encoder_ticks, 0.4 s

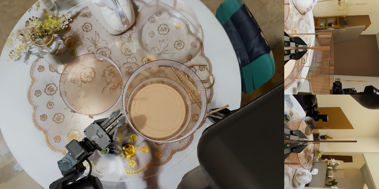R joints 59 -61 29 -132 4 -36 -24, 130 -85 275, 73 69 1, 69 -73 -1, 4. L joints 29 22 0 -102 19 -19 -72, 261 119 176, 24 -97 1, -97 -24 0, 5. Camera 172 104 887, 16 -9 -98, -50 -87 0
2724,1360,2382,551,2094,1643,1777,4,2374,2295,2048,886,2268,1836,1234,5

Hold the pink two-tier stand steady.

2725,1358,2384,551,2092,1645,1777,20,2374,2295,2048,886,2268,1836,1234,20
